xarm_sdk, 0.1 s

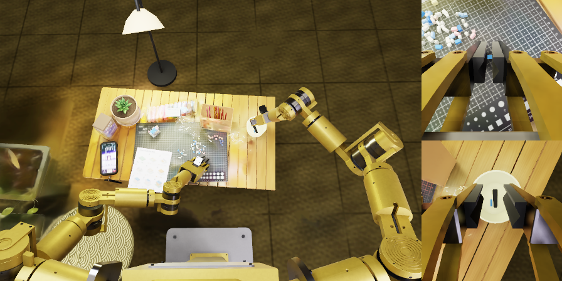R 612 -230 126, 32 12 -94, 34 -94 0, 25. L 457 12 24, 49 -28 -82, -49 -87 0, 6. Camera 71 -33 1379, 34 1 -94, -1 -100 -2
right.set_servo_cartesian([612.4, -229.8, 126.5, -179.9, -20.2, 19.7])
right.set_gripper_position(233)
left.set_servo_cartesian([457.5, 11.6, 24.4, 179.7, -34.8, -29.5])
left.set_gripper_position(58)

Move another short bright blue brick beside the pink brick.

right.set_servo_cartesian([612.5, -229.8, 126.5, -179.9, -20.2, 19.7])
right.set_gripper_position(240)
left.set_servo_cartesian([458.0, 12.2, 28.7, 179.8, -34.8, -29.4])
left.set_gripper_position(432)
